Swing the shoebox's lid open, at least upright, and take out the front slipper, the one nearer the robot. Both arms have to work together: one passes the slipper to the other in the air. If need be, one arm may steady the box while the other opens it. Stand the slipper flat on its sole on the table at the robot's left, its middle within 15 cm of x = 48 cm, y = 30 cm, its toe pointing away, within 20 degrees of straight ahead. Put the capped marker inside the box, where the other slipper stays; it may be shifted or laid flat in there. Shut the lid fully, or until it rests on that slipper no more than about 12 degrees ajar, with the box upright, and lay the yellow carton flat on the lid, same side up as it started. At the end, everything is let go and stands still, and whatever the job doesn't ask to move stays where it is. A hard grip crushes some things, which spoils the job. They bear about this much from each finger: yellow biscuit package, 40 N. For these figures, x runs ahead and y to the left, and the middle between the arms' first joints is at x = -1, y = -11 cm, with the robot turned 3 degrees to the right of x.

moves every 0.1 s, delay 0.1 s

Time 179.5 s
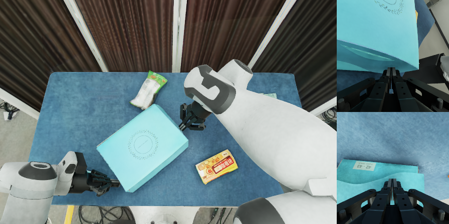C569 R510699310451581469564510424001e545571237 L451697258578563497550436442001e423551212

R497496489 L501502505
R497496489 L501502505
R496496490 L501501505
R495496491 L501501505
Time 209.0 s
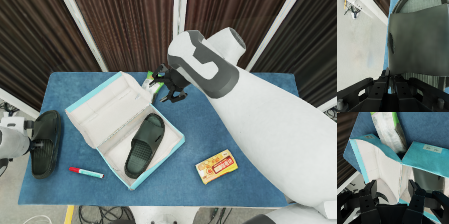C569 R486670334435576492560545434055e544569234 L361704292471595515596527511005e398558217

R498501504 L506512511503500496495
R499502503 L506509510503500497495
R500501502 L506508510502500497495
L506508510502500497495
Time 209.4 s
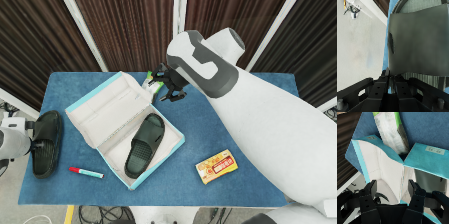C569 R485670335435575494559546434055e544569234 L361705293472595516596527511005e396559219

L506507509502500497495
L504506506
L502504503
hold
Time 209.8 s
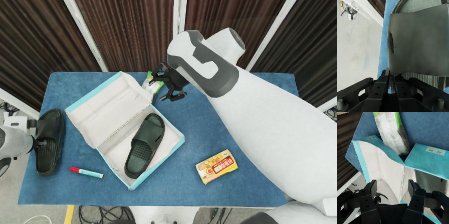C569 R485671336434575494559546434055e544569234 L363707295474595518596524511005e395561220

hold
L499498499
L499497499
L500498499
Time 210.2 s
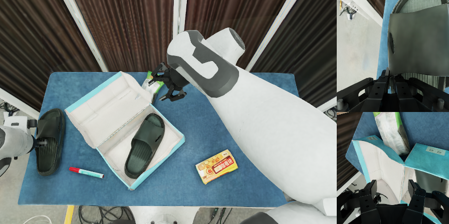C569 R485671336434575494559546434055e544569234 L363708295475595518596524512005e395561221

L500498499
L500498499
L500498499
L500498499
L500498499
L500498499500500500531
L500498499500500500531
L500498498500500500529
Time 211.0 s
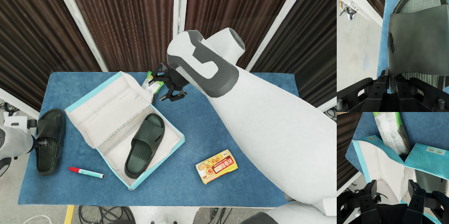C569 R485671336434575494559546434055e544569234 L363707295475595518596524511011e395561221

L500498498499500500521
L502494496499500500512
L505490494
L510475488
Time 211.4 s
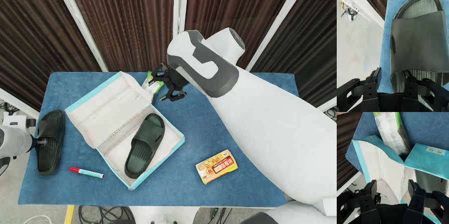C569 R485671336434575494559546434055e544569234 L362706296474595518596524512036e396560220

L513461483
L520451475499502500500
L525446469498503501500
L527458467497516501500
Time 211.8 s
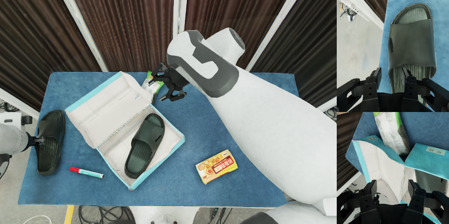C569 R485671336434575494559546434055e544569234 L366696295476595519597522512036e404555214

L528472467496529500500e565481468
L530487469495540498500e547488474
L533497472495548496500e532493477
L538504474495555494500e520495479
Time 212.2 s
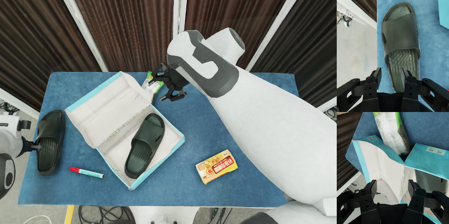C569 R485671336434575494559546434055e544569234 L372687289480596520597522495036e420550206

L543508475495560493500e512496480
L548511474495565492500e508497481
L553513473494568491500e506497481
L556513473494571489500e504498482
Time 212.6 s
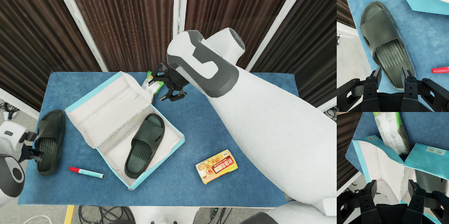C569 R485671336434575494559546434055e544569234 L377688284490597521590518461036e424549203

L558513474494571489500e502498484
L557512475495570488500
L554511476496567488500
L549510478496561489500
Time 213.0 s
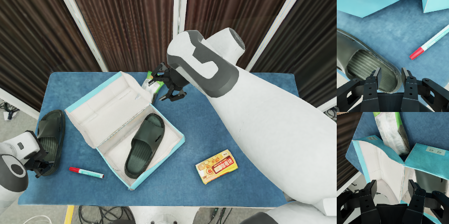C569 R485671336434575494559546434055e544569234 L389691278508599515554508416036e424548200

L543508481497555490500
L536507484497546492500
L530506487497541493500
L522505490497531494500
